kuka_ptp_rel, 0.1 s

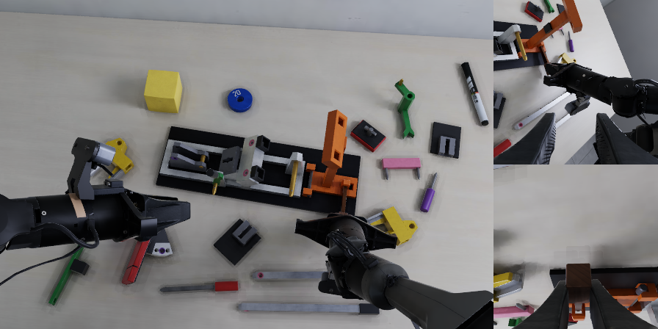R joints 42 101 -38 -79 24 -63, 310 -152 37, 58 -5 -81, 8 100 0, 16. L joints -7 61 -48 -61 60 26, 218 104 296, 34 -80 -49, -37 -59 72, 31. Camera -1 -14 951, 40 4 -91, 10 -99 0

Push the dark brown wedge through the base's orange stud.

R: PTP_REL {A1 -0.24, A2 0.20, A3 -0.33, A4 0.11, A5 -0.10, A6 -0.34}
R: GRIP(0.0)
L: GRIP(31.9)
